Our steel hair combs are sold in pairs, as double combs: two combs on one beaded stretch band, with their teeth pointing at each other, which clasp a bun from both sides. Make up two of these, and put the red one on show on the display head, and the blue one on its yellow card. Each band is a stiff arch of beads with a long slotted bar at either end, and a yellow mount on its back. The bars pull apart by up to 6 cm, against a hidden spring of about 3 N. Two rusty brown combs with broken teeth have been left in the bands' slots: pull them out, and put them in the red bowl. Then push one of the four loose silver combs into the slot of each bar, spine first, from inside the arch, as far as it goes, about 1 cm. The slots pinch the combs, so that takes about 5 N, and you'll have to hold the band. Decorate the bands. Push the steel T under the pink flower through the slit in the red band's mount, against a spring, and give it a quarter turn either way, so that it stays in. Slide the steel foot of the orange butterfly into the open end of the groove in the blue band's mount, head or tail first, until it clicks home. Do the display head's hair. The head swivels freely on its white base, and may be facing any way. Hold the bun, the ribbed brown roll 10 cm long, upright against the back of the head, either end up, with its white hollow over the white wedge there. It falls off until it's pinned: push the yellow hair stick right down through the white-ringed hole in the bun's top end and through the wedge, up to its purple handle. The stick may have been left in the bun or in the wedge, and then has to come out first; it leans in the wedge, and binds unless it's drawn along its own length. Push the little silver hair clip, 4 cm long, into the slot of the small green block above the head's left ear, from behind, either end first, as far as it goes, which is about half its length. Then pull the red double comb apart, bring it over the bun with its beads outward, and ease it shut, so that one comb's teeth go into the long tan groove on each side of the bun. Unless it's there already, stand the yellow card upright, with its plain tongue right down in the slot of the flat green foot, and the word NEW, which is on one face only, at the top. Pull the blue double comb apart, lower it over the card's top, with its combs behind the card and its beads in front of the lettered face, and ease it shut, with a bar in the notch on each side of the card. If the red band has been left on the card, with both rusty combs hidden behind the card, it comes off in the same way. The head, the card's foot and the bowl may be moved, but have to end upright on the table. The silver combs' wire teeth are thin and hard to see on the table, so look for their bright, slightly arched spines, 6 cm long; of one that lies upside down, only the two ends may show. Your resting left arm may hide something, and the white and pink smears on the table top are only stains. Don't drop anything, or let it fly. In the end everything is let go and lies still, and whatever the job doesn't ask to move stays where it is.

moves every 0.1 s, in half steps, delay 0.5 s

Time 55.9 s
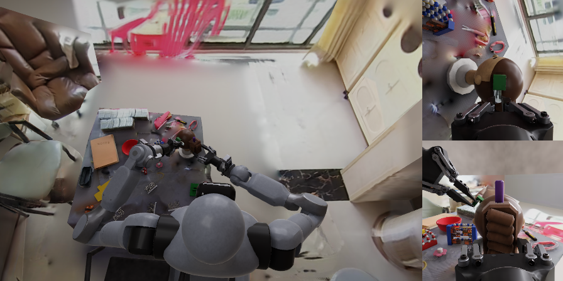C559 R479795416425517564565500576058e609762318 L464780416548566558539425553011e383761300

L497498503
L497498503
L497498503
L497498503
L497498503
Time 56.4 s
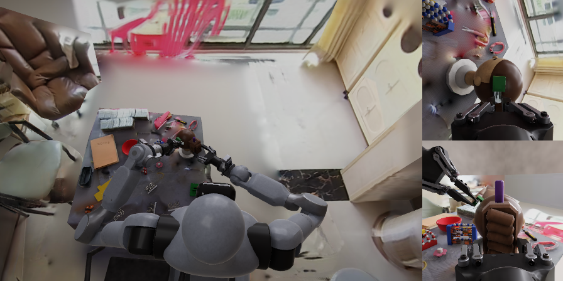C559 R479795416425517564565500576058e609762318 L464780416547566559539424553011e384762300

L497498503
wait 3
R500500500500500500530 L497498501500500500514
R500500500500500500530 L497500501500500500512
R500500500500500500523 L500500500500500500509
R500500500500500500507 L505500497
L506500496
L506502496
L506504494
R492486499 L493486477502502501500
R486470498 L477468461
